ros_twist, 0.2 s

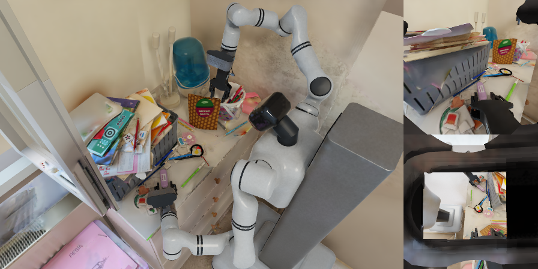R 329 -85 263, -1 26 -97, 100 5 0, 45. L 325 269 31, 69 -55 -47, -66 -75 -8, 46. Camera -132 602 1049, 39 -49 -78, -78 -62 0

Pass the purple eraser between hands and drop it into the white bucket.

right_twist: {linear: {x: 0.000, y: 0.000, z: 0.000}, angular: {x: 0.00, y: 0.00, z: 0.00}}
right_gripper: {position: 0.046}
left_twist: {linear: {x: 0.035, y: -0.035, z: -0.022}, angular: {x: 0.00, y: 0.00, z: -0.01}}
left_gripper: {position: 0.045}
